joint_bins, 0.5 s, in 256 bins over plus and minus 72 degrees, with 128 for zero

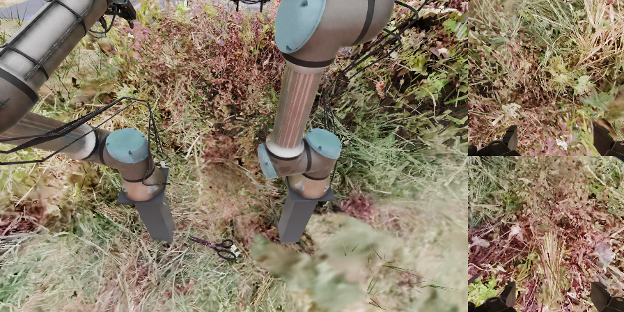R joints 101 -92 82 -100 -95 14, 520 -93 1115, 34 -2 -94, 6 100 0, 87. L joints 72 -127 112 -103 -81 -16, 371 374 1103, 50 1 -87, -1 100 0, 88. Camera -562 2 1429, 68 -3 -73, -3 -100 2

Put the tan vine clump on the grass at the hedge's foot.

126 128 132 123 130 125 255 128 128 128 128 128 128 255
